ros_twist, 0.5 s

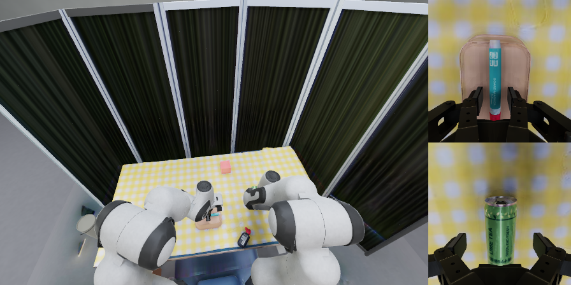R 430 -293 99, 16 -1 -99, 2 100 0, 85. L 361 32 77, 0 0 -100, -100 -6 0, 34. Camera -71 -7 1138, 70 -2 -72, -7 -100 -3

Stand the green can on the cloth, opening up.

right_twist: {linear: {x: 0.021, y: 0.003, z: -0.110}, angular: {x: 0.00, y: 0.00, z: 0.00}}
right_gripper: {position: 0.085}
left_twist: {linear: {x: -0.021, y: 0.005, z: 0.109}, angular: {x: 0.00, y: 0.00, z: 0.25}}
left_gripper: {position: 0.034}
